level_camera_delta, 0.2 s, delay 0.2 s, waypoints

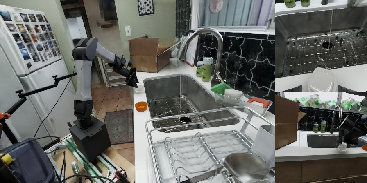R -56 382 914, 83 56 -7, -11 4 -99, 74. Camera 687, -6 43 90, 99 13 0

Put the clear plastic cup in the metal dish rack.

R513511495495498501499
